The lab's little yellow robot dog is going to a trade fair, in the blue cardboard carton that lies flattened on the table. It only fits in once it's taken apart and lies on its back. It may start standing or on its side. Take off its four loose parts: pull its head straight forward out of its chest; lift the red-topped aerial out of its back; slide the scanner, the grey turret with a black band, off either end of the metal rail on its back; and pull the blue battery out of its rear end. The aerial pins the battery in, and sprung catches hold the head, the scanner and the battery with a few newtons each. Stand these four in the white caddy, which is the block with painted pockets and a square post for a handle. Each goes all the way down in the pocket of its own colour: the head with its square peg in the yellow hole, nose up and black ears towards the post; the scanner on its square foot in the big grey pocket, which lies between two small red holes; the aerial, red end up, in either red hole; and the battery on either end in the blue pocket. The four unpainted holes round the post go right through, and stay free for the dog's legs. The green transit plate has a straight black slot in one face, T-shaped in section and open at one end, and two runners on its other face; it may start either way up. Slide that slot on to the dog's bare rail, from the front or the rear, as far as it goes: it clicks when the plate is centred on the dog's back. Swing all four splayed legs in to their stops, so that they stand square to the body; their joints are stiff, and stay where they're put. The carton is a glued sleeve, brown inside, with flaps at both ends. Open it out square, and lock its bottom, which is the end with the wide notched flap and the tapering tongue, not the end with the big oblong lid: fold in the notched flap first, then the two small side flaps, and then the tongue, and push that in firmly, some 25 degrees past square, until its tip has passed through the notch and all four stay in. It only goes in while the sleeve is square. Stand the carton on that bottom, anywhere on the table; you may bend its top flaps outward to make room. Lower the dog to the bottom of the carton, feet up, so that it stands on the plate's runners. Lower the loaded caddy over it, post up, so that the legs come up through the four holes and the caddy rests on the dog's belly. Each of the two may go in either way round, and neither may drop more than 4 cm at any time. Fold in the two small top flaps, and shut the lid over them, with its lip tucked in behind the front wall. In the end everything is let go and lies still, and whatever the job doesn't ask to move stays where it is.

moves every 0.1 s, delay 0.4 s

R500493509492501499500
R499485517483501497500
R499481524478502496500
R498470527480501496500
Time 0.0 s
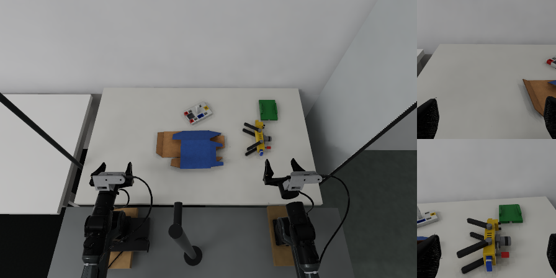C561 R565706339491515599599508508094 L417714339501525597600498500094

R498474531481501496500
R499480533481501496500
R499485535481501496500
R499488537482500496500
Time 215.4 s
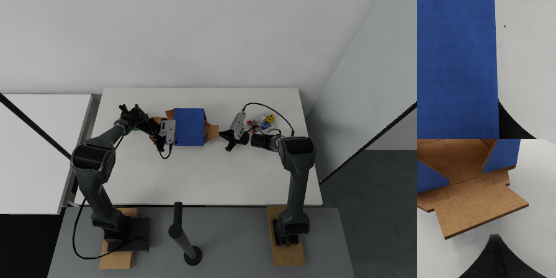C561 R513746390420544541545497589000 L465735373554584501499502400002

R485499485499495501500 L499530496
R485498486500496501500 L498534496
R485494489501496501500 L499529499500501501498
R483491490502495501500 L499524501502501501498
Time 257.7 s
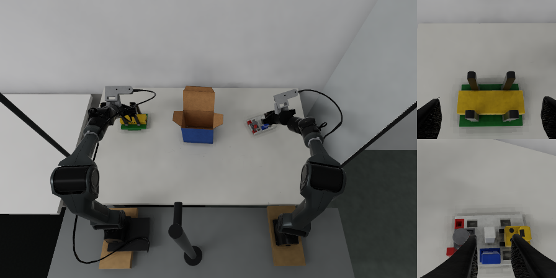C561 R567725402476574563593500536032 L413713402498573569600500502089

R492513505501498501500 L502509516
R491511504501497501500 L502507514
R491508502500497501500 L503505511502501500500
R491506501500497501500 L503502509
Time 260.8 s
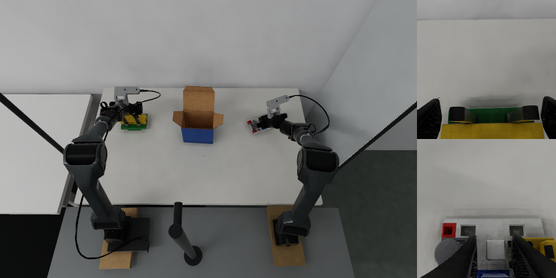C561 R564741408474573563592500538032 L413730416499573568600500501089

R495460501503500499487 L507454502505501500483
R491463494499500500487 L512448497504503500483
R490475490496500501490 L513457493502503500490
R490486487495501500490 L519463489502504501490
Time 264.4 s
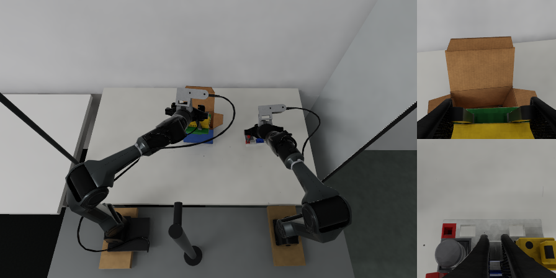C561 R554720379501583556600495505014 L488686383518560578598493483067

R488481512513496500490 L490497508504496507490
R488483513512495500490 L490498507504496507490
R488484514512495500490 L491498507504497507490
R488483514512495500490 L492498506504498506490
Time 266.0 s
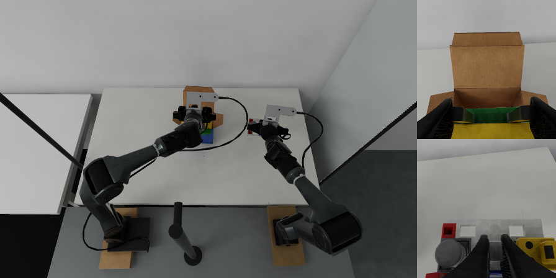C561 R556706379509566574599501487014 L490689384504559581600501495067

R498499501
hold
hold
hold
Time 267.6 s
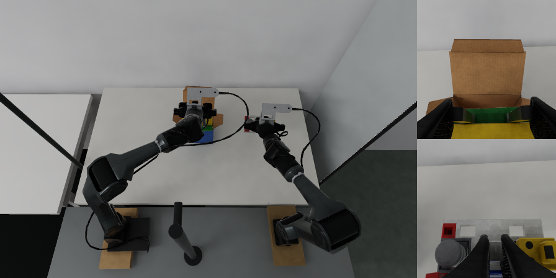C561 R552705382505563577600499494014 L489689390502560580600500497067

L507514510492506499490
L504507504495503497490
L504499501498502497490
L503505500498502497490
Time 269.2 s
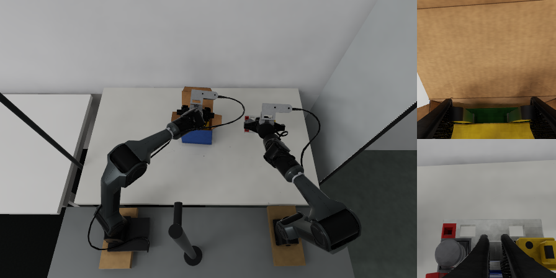C561 R552705382505563577600499494014 L488719401499576565599507493067

L504510503502499495490
L502508502501499495490
L501506501500499496490
L500505500499500497490
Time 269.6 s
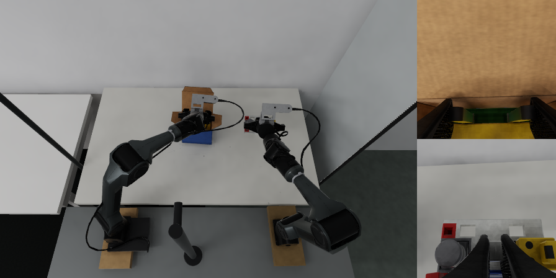C561 R552705382505563577600499494014 L489725402501574567600505492067

L499503499499500497490
L500504500499499496490
L500507500499499496490
L500506499499499496490
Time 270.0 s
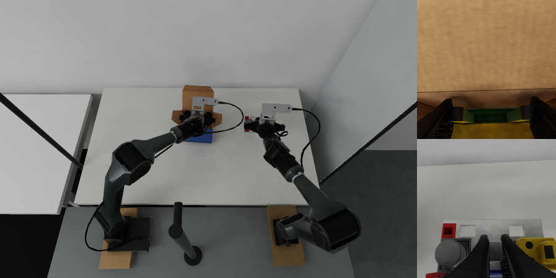C561 R552705382505563577600499494014 L490728403502573569600504492067

L499506498498499497490
L499506497498499497490
L498506497498499497490
L498507497497499497490
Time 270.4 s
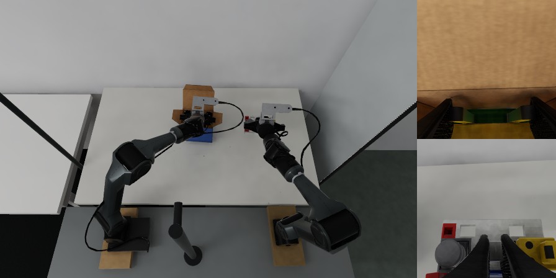C561 R552705382505563577600499494014 L490728404503572570600503492067

L499506497497499497490
L499506496497499498490
L499505496
L498504497
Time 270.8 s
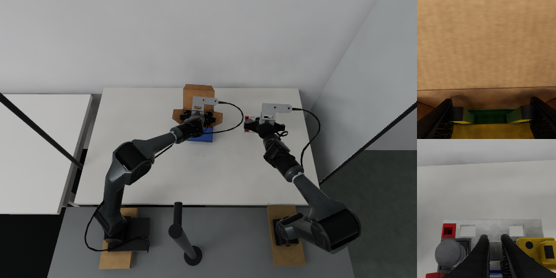C561 R552705382505563577600499494014 L490728404504571570600502492067

L498504497
L498504497
L499504497
L499504498
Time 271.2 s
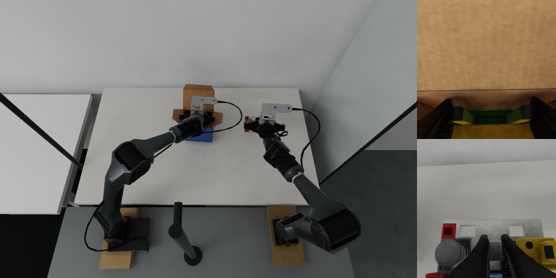C561 R552705382505563577600499494014 L490729404505572570600501492067

L499504498
L499503498
L499503498
L499503498
L499503499
L499502499
L500502499
L500502499
L500502499
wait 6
L500501499500500500514
L500501499500500500513
L501485496501501499509
L503467495504502499500
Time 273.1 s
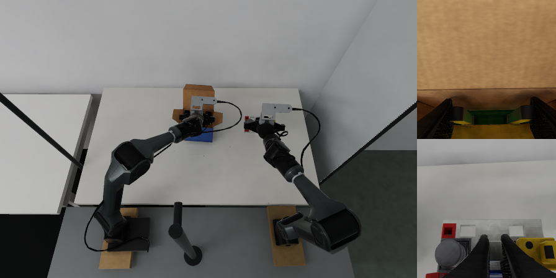C561 R552705382505563577600499494014 L490729404505572569600500492067

L503468496504502499500
L505457496505503499500
L506445498507504498500
L505435494508504498500
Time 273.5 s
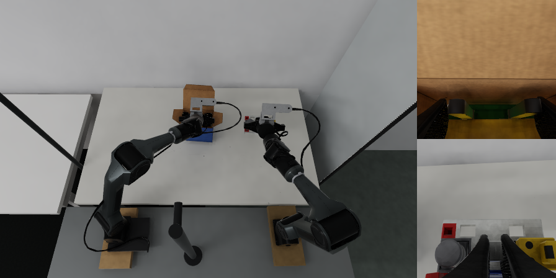C561 R552705382505563577600499494014 L489730402504574567600499495078

L504430492509504497500
L503437495508504497500
L499445494506503499500
L495450493504502501500
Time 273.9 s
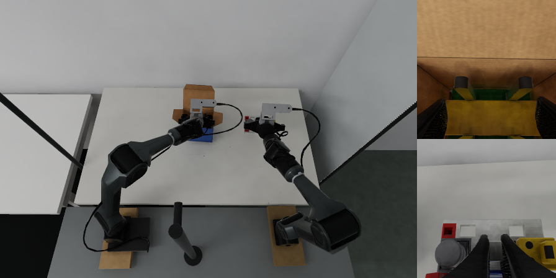C561 R552705382505563577600499494014 L489726397503576565600500496079

L496458497505502501500
L499464503506503500500
L487472511504503500500
L474476517500502500500
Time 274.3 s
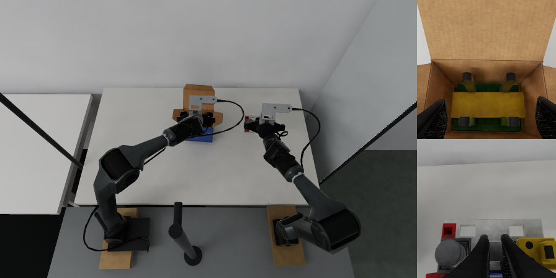C561 R552705382505563577600499494014 L489714391503576565600499496079

L462478520497502501500
L465479519498501501500
L468481514496507500500
L468482509494511499500
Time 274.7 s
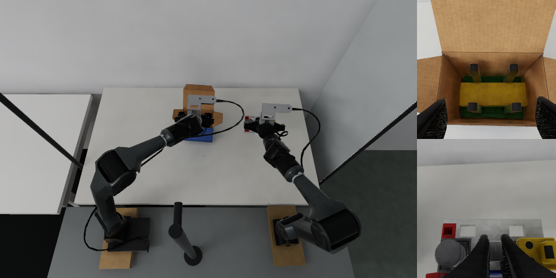C561 R552705382505563577600499494014 L487711389502579562600501496079

L470482506493517498500
L471484504494518497500
R487493501500497499490 L479484504498518496460
R473486502499495499490 L485483506502517496460
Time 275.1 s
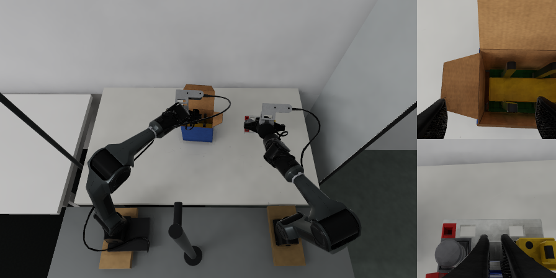C561 R552705382505563577600499494014 L475713391500586551600503496079

R464481503499494498490 L489482507504516495460
R469487502498495498490 L493481509505512495460
R469492497496495495490 L495481510507512495468
R467495493494496493490 L494481510508512495486
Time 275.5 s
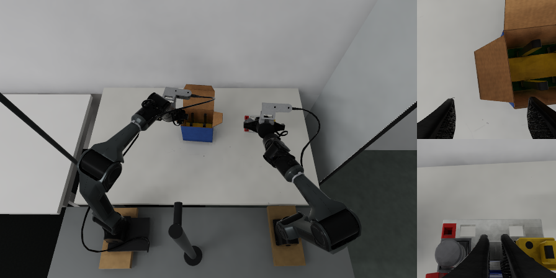C561 R551703382505563577600499495014 L465713389509592537598499480054

R462494491493495491490 L492482510508514494500
R469496492495496493490 L495481512509511494500
R469496495498499493490 L496481513510511494500
R468495499501503493490 L495481514511511494500
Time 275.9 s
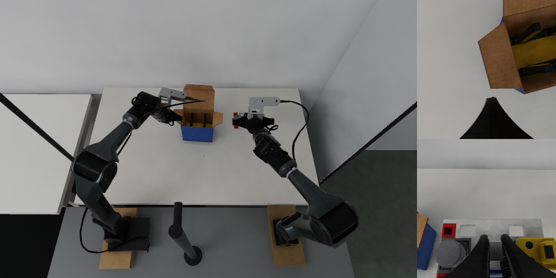C561 R539698382501565576600497501014 L461714387516593532595495468000

R464492501503506492490 L495482513511512493500
R472491502504506493490 L496482514511510493500
R473495505506506497490 L496482515512510493500
R474499508507506500490 L495483515513511493500
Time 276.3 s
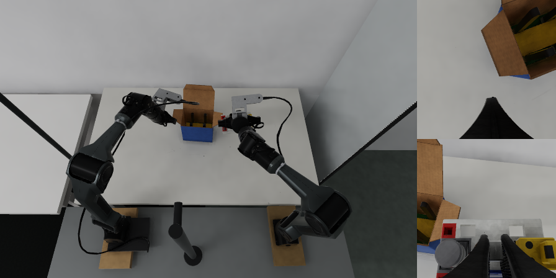C561 R526696379502569572599490506014 L458714386523593528590492457000

R471500510508506502490 L494484515514512493500
R469502508508505502490 L494485515514511493500
R469504506508504503490 L494486516515511493500
R472503504508504503490 L495487516515510494500
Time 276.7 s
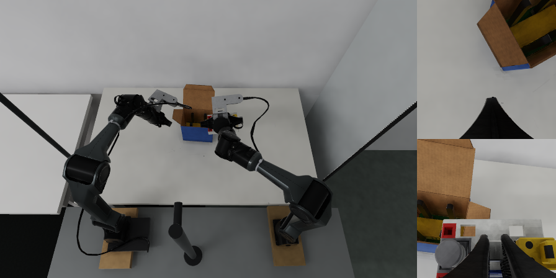C561 R512696379507568573599487503014 L456714385530592527583488446000

R484498504507504501490 L497485516513506494500
R489495504507504502490 L496486517513506494500
R492493504507505503490 L495487517513506494500
R494492504507505503490 L495488517514506494500
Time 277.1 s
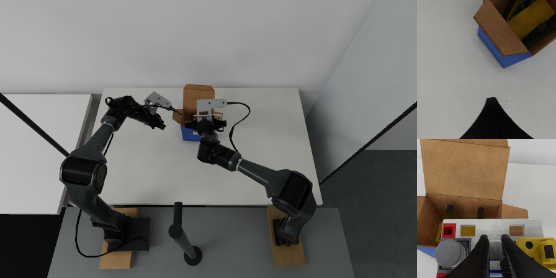C561 R498701380505566575600493500014 L453716384538589526574487434000

R496490504507504502490 L496488516513504494500
R503487505507503500490 L496489516513504494500
R508484505507503499490 L496489517512503494500
R510483505506503498490 L496489517512503494500
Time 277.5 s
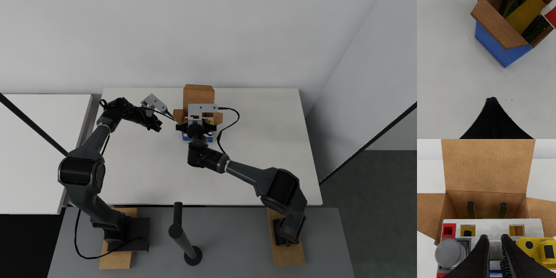C561 R490705380503565576600498497014 L451717384544586527567488427000

R510482505506502498490 L496490517512503494500
R510483504506502498490 L496491517511502494500
R511484504506502497490 L499489519514505493500
R510485503505502498490 L501488521518507491500
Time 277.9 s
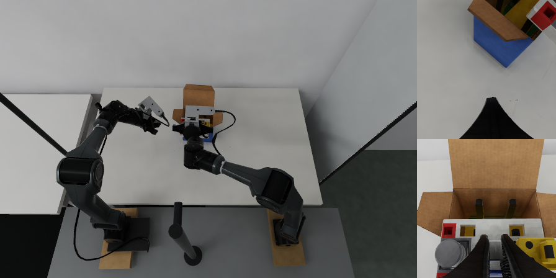C561 R488707380503565576600501496014 L449719385549582528562490422000

R509488502504502498490 L501488520515505492500
R507492500 L501488518511501494500
R505496500 L500488516507498496500
R502500500 L500488515505498496500
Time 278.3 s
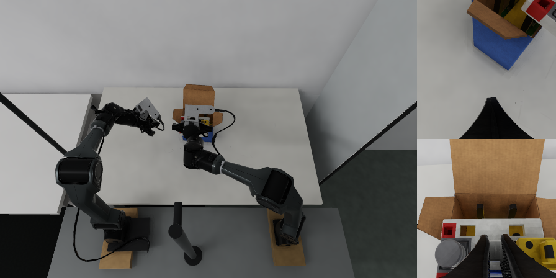C561 R488705381503562578600500496014 L449719385554578531556494417000

L500489514505498496500
L500488514505498496500
L500489512505498497500
L500491509503498498500
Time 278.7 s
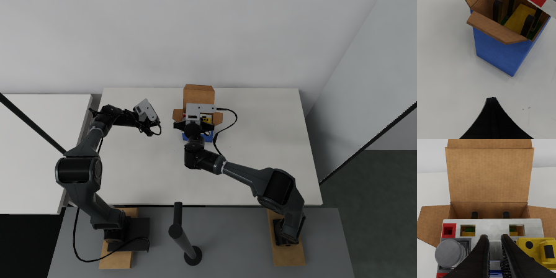C561 R489702381505560580600499494014 L449719387558574534551499414000

L500495506
L500497503
L500499501
L500500500
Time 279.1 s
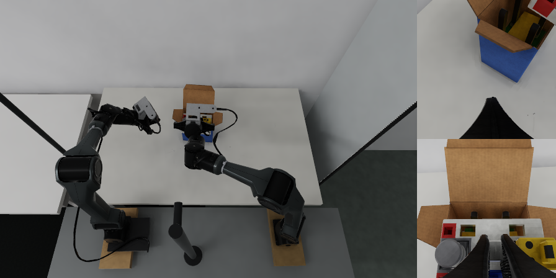C561 R490702381505560580600499494014 L449717389559571537552501415000

hold
R501499515498501502490
R502496529496502503490
R502495541494503504490
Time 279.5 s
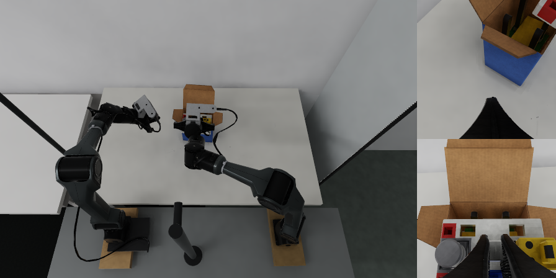C561 R490702381505560580600499494014 L449716390560571538553501415000

R501498532495501503490
R499507525491499500490
R497514522488497499490
R495517516486495499490
R494519509487495500490
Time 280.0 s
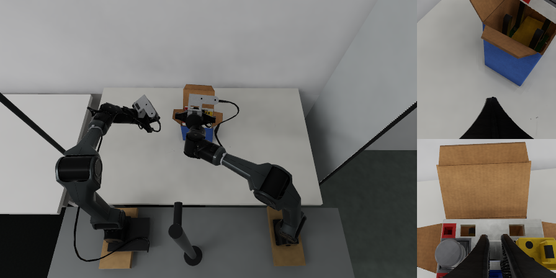C561 R491700390507563578599502490014 L449716390560571538553501415000

R493512503492496502490
R492504501496497503490
R492503500499497504490
R493506500499497503490
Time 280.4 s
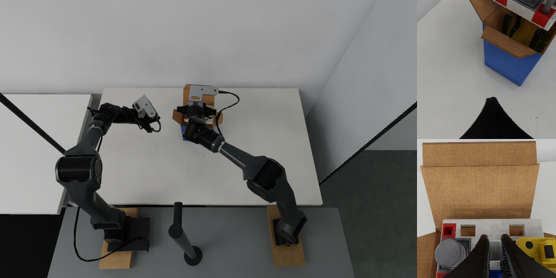C561 R492705396509571569599497490014 L449716390560571538553501415000

R492508501499497504490
R491507502500497505490
R491508502500498505490
R492509502500498505490
